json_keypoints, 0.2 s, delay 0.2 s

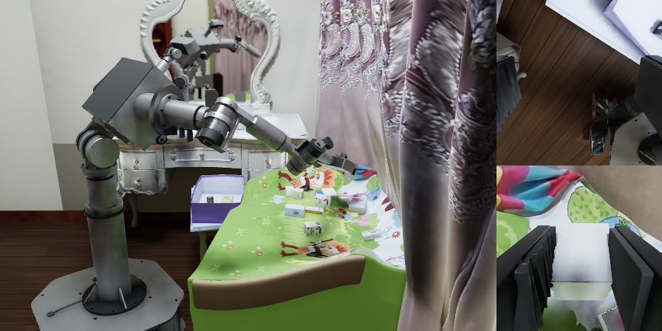R 776 -287 161, 86 8 -50, 12 -99 5, 31. L 351 451 212, -1 0 -100, 3 -100 0, 72. Camera -655 -1512 852, 55 76 -34, 81 -58 0
{"right": {"points": [672.3, -296.4, 220.4, 773.1, -262.0, 159.6, 779.1, -312.2, 162.1]}, "left": {"points": [352.3, 450.9, 332.3, 352.0, 405.0, 212.3, 349.5, 496.9, 212.3]}}

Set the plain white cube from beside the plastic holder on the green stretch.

{"right": {"points": [580.9, -353.5, 185.9, 674.2, -298.5, 128.4, 691.5, -345.6, 133.6]}, "left": {"points": [353.0, 447.8, 332.3, 352.6, 401.9, 212.2, 350.3, 493.9, 212.3]}}
